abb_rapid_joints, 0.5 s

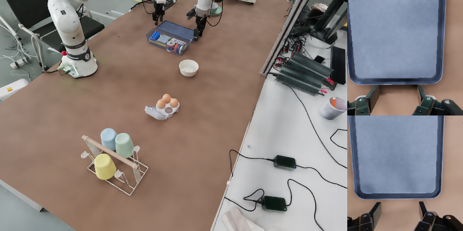R joints 56 47 27 -91 -26 131 96, 124 150 19, 0 -2 -100, -4 -100 2, 65. L joints 6 49 -49 -110 52 133 111, 467 136 10, 0 0 -100, 5 100 0, 65. Camera 884 -1138 848, -24 54 -81, 89 46 4
T_ROB_R: MoveAbsJ [56.3,47.5,26.7,-90.9,-25.8,131.2,95.9], vmax, fine, tool0;
T_ROB_R: g_MoveTo 65.0;
T_ROB_L: MoveAbsJ [6.4,49.0,-49.5,-109.7,52.1,132.8,111.4], vmax, fine, tool0;
T_ROB_L: g_MoveTo 65.4;

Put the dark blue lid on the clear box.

T_ROB_R: MoveAbsJ [56.6,48.2,26.0,-91.2,-26.1,133.5,96.9], vmax, fine, tool0;
T_ROB_R: g_MoveTo 64.9;
T_ROB_L: MoveAbsJ [6.4,49.2,-49.6,-109.5,51.9,132.7,111.6], vmax, fine, tool0;
T_ROB_L: g_MoveTo 65.0;
